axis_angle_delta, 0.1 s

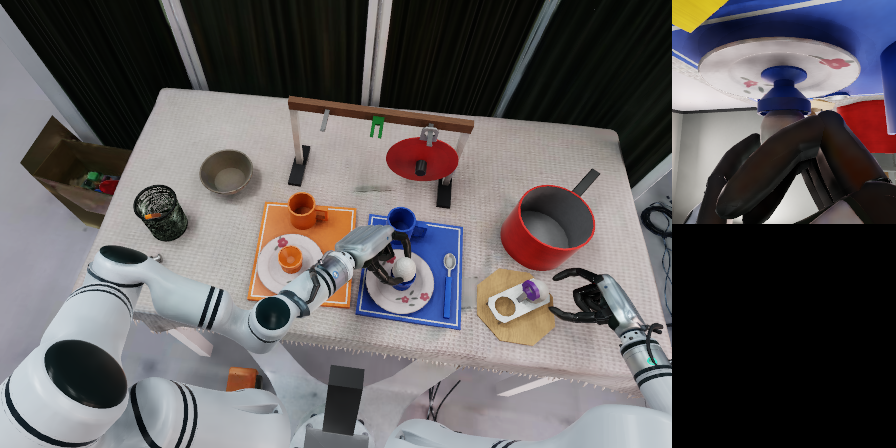R 330 -373 54, 20 95 -25, 98 -21 0, 56, tips -26 92 124, -40 138 137, -37 79 86, -44 88 62, -63 86 55. L 330 -80 79, -19 -84 -50, 97 -22 1, 42, tips 6 91 120, 25 125 143, 24 83 82, 40 84 70, 57 81 61. Camera 5 1 834, 47 7 -88, 15 -99 0

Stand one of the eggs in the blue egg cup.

right position: 0.0 0.0 0.0; gripper: 6.3; thumb: 0.0 0.0 0.0; index: 0.0 0.0 0.0; ring: 0.0 0.0 0.0; little: 0.0 0.0 0.0
left position: 0.0 -0.1 -0.6; rotation: -0.64 0.70 -0.30 0.2; gripper: 0.0; thumb: 0.0 0.0 0.0; index: 0.0 0.0 0.0; middle: 0.0 0.0 0.0
